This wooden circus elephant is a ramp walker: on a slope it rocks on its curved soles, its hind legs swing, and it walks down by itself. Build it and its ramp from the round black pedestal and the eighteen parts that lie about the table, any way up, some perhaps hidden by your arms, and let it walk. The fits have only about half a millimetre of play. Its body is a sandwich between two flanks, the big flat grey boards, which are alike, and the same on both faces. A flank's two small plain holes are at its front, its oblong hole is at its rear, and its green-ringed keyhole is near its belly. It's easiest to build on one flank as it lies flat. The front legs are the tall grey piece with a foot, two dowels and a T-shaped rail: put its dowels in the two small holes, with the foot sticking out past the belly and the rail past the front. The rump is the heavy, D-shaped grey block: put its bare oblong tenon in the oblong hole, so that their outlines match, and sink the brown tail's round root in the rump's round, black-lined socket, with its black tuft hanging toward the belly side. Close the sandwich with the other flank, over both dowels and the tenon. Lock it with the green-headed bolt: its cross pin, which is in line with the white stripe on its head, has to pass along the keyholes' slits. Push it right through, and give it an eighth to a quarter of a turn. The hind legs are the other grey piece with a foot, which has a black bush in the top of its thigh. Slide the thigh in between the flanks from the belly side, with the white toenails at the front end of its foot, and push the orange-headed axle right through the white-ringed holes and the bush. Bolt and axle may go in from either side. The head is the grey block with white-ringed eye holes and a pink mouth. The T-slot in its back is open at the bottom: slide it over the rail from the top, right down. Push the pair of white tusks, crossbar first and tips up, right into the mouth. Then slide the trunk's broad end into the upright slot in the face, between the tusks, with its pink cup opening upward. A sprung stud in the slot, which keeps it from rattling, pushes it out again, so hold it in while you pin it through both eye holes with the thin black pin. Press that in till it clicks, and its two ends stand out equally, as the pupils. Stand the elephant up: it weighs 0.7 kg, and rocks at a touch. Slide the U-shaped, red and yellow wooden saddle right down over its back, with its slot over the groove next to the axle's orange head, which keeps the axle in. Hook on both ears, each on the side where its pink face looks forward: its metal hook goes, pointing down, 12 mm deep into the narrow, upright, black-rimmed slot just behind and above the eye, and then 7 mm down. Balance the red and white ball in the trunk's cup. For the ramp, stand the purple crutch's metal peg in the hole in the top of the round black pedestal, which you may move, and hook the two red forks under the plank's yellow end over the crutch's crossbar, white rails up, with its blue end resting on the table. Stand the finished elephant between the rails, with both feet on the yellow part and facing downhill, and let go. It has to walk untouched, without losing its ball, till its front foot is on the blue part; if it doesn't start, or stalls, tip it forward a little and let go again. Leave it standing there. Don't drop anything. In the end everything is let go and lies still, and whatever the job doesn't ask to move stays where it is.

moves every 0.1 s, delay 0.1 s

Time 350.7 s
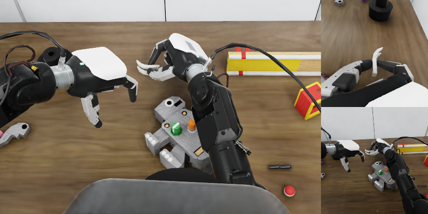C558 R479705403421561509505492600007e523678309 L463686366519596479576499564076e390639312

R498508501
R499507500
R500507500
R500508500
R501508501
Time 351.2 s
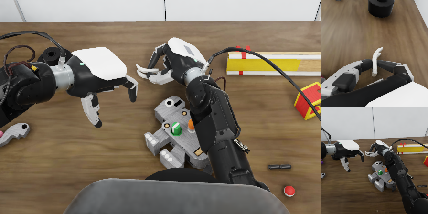C558 R478708403422562509505492600007e524677309 L463686366519596479576499564076e390639312

R500504500e506499503
R501501501e506500503
R502501501
R502501501
hold
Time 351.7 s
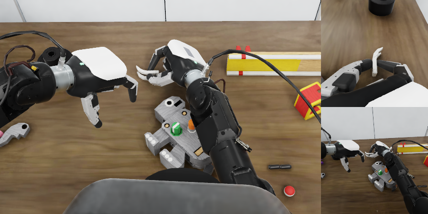C558 R478710403421561508505492600007e525677310 L463686366519596479576499564076e390639312

R500500500500500500526
R500500500500500500526
R500500500500500500514
R500500500500500500505
hold
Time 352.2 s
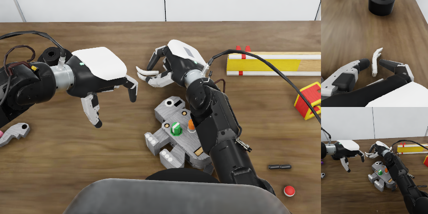C558 R478710404422561509505492600019e525678310 L463686366519596479576499564076e390639312

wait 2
R511491499
R522483498
R520486500
R511496500
R503503498
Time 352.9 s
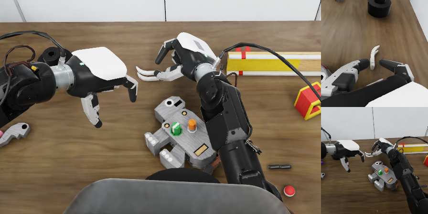C558 R485704404422561510505491599020e528679309 L463686366519596479576499564076e390639312

R499504497
R499503498
R499503498
R499502498
R500502499
hold
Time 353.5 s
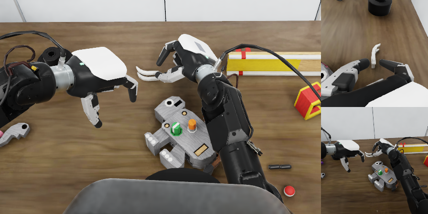C558 R485705403422561509505492600020e528680309 L463686366519596479577499564076e390639312

hold
hold
R509487497 L503503511500494501460
R517476494 L505507521501489502460
R520470494 L507509523501488503473
R526472494 L508509524501487503495
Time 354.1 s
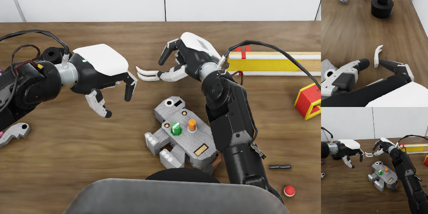C558 R487700401421561508504493600020e530681307 L464688370520596481570499571038e392640313

R529475491 L508509525502486504500
R530478492 L507509524502487503500
R532480491 L508509524501488503500
R533481490 L508509526501487503500
R533482490e507504496 L508508525502488503500e526516512
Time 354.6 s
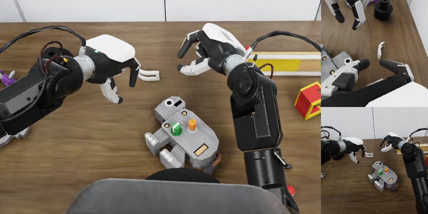C558 R500689396422562507504493600020e537685305 L468693383519597488550500586033e403646319

R535485490e505504496 L509508524502488503500e534539505
R536485489500501502500 L510508525501486502500
R533488489 L512512520499485499500
R537492490 L513513520499486499500
R537496489 L513511521499486499500
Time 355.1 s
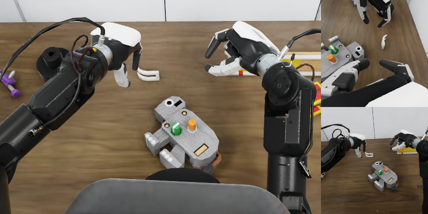C558 R515683390422562507504493600020e542687304 L470696395513599497531499595033e418659321

R535498489e514505494 L511510520499487499500
R525499493e506503496 L509507512499492499500
R519502495 L507508508500495499500
R516505495 L504507508501495500500e522509499
R516507494 L502508508501495501500e522510498
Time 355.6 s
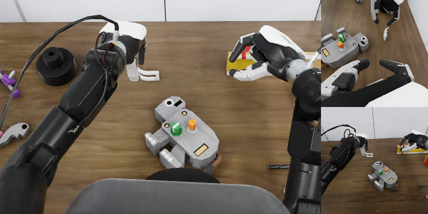C558 R526683386422562508504493600020e547688302 L472699402513599500517498598033e432665322

R515507495 L506508505499497499500
R511505496 L505509502499498500500
R509504497 L502506504500498501500
R509503497 L501504505501498501500e517507497
R509503497 L501503505501497501500e519508496
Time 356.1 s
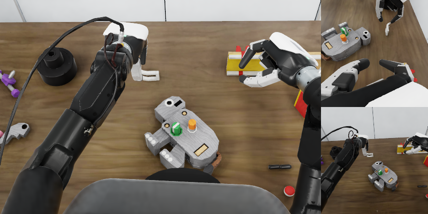C558 R531686384422562508505493600020e550690299 L473702404511599501513498599033e438667321

R509503497 L505505502499498498500
R507502498 L504506500
R505501499 L501503501
R502500499 Le507503498
Le507504498
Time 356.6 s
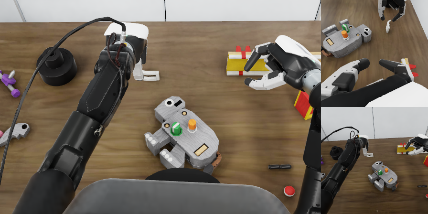C558 R533687383422562508505493600020e552690299 L474704405512599500512499599033e443669320

hold
hold
hold
hold
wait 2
L499505500500499500500
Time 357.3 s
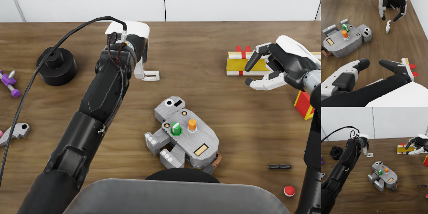C558 R533687383422561508505493600020e552690298 L475703405513599500512498599033e444670320

L500509500
L501511500501499500500
L501509501e513508494
L501506501e515507495
L504506499
